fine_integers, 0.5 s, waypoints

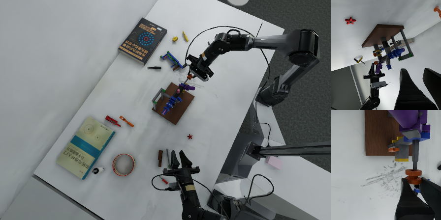R 398 -159 123, 27 27 -92, 96 -6 27, 23. L 281 212 178, 60 -65 -47, 80 48 35, 29. Camera 321 237 876, 13 -22 -97, -87 -49 0
39786,-15891,12345,-22057,-21494,-6118,2255,28068,21247,17845,12021,16828,-2607,2931

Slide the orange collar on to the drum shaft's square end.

40157,-16262,12291,-22402,-21564,-5825,1201,28064,21247,17840,12032,16822,-2588,2896
